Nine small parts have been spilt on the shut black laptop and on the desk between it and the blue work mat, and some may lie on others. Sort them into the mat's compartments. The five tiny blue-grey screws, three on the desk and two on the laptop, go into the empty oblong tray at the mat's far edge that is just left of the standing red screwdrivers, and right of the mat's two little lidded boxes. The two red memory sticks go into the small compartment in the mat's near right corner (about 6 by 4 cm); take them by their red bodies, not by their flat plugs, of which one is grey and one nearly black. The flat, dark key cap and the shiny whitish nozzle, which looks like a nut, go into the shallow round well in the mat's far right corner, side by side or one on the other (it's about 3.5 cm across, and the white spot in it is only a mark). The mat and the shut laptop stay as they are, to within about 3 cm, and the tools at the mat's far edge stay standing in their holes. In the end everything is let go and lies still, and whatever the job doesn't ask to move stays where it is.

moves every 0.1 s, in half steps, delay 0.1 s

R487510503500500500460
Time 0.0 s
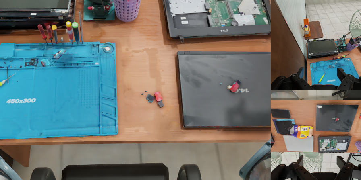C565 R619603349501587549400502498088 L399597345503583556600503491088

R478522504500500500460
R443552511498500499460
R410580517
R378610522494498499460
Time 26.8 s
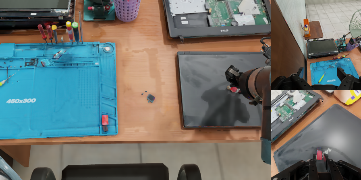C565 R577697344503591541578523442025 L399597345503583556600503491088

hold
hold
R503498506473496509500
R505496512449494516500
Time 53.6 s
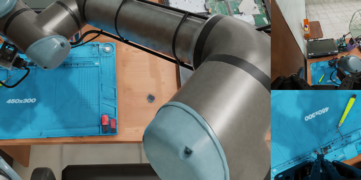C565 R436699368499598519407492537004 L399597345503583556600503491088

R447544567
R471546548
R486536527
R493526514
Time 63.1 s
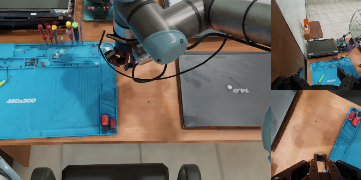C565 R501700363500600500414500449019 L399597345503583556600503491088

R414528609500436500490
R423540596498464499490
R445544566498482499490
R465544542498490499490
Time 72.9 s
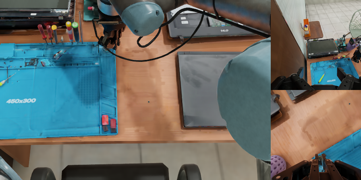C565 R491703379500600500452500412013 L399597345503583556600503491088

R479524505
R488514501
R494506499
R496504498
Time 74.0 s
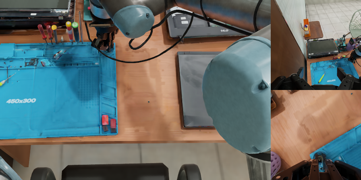C565 R487707380500600500452500412013 L399597345503583556600503491088

R500498500500500500508
R500496500500500500508
R500496500500500500508
R503480499
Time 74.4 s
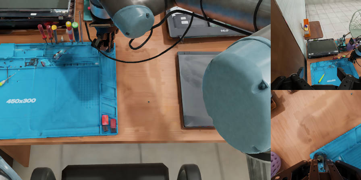C565 R487707380500600500452500412019 L399597345503583556600503491088

R505466498
R542446484
R578432471
R630442450500512500493
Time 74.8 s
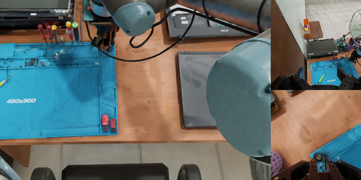C565 R489703380500600500452500412020 L399597345503583556600503491088

R666456435500524500493
R694472425500554500493
R709486419500582500490
R715494415500614500500
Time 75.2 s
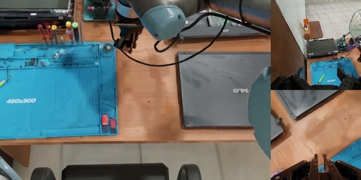C565 R507697373500600500444500417015 L399597345503583556600503491088

R719498413500638500500
R720498411500654500500
R720500411500664500500
R720500411500656500500
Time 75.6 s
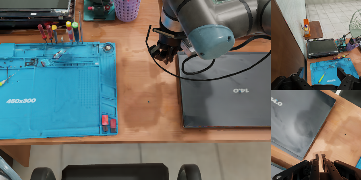C565 R533697363500600499410500457011 L399597345503583556600503491088

R720500411500648500500
R709504414501618498500
R695506419501590498500
R667514429501558498500
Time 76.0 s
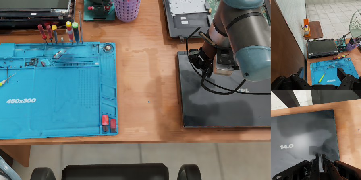C565 R559696353500600499401500517011 L399597345503583556600503491088

R644520439502534501500
R603524457502518501500
R572528470502508501500
R541522481
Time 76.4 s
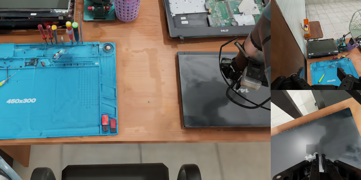C565 R577698345500600500406500535011 L399597345503583556600503491088

R523516490
R512510495
R505504498
hold
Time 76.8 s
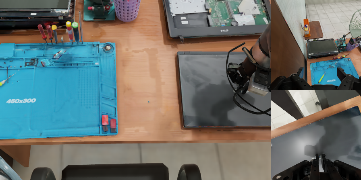C565 R581701344500600500407500536011 L399597345503583556600503491088

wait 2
R502508501
R502514501
R502518501
R502520501
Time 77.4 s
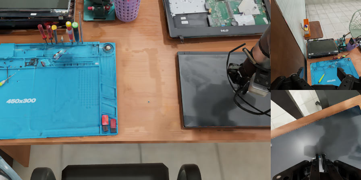C565 R581701344500600500407500536011 L399597345503583556600503491088

R500514500
R500510500
R500506500
hold
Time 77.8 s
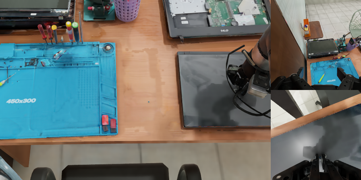C565 R581703344500600500407500536011 L399597345503583556600503491088

hold
hold
hold
R500500500498500499490
R500500500500500500490
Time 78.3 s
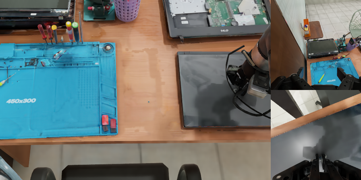C565 R581704344500600500407500536011 L399597345503583556600503491088

R500500500500500500490
hold
R499488502500500500495
R499478502500500500495
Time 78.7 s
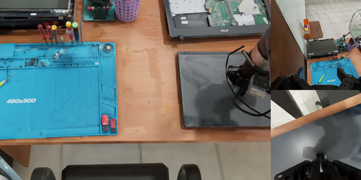C565 R581704343500600500407500536005 L399597345503583556600503491088

R499468502500500500495
R500462500
R500470500
R500478500
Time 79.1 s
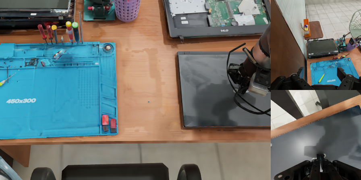C565 R581701344500600500407500536005 L399597345503583556600503491088

R500488500
R500494500
hold
hold
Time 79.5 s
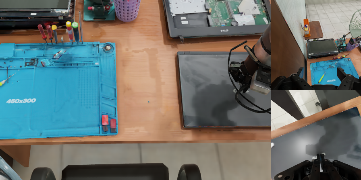C565 R581699344500600500407500536005 L399597345503583556600503491088

R485492503
R470488505
R425486511
R384484514
R339488520503500499495
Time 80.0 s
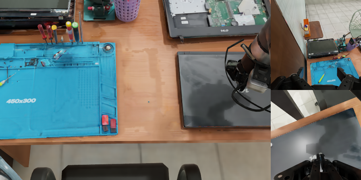C565 R578697344500600500407500536005 L399597345503583556600503491088

R306492523504500500495
R284498526507502499495
R271500525509502500495
R264502524511502501495
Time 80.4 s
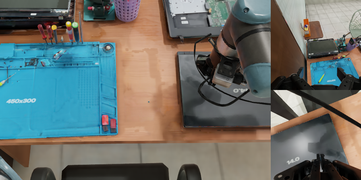C565 R556696347500600502407499536005 L399597345503583556600503491088

R260502524513502500495
R260502524515502501495
R259504526515502501495
R259504526515502501495
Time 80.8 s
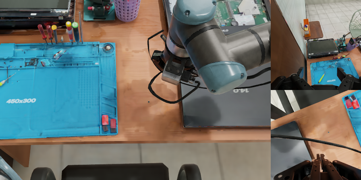C565 R528696351500600507407498537005 L399597345503583556600503491088

R257504525515502501495
R258504523515500501495
R258504523515500501495
R260504524513500500495
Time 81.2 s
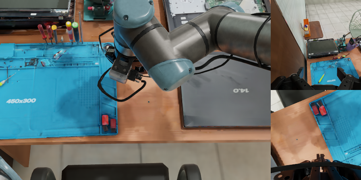C565 R499696354500599514407495537005 L399597345503583556600503491088

R260504524511502501495
R260506524506502501495
R261506523
R264508533
